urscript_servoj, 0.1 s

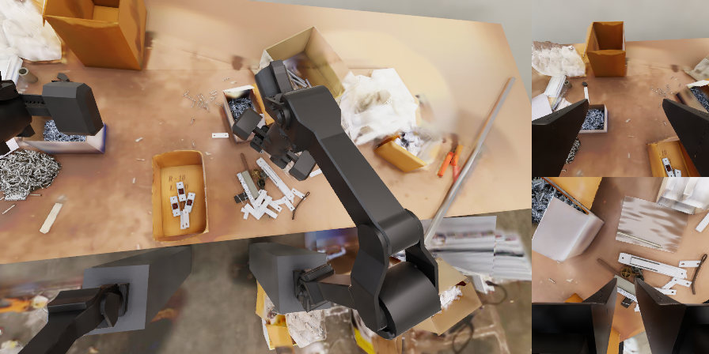R joints 18 100 81 -66 0 54, 320 -123 118, 9 3 -100, -58 -81 -7, 20. L joints 1 69 73 -43 1 1, 351 233 291, 77 0 -63, -1 -100 0, 86. Camera 141 -21 630, 23 -18 -96, -4 -98 17
servoj([0.3169, 1.7446, 1.4126, -1.1489, -0.0013, 0.9393]) # right
rq_move(196) # right
servoj([0.0145, 1.1999, 1.2720, -0.7559, 0.0193, 0.0147]) # left
rq_move(1) # left

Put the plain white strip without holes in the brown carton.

servoj([0.0689, 1.7714, 1.4299, -1.1680, -0.0052, 0.9020]) # right
rq_move(195) # right
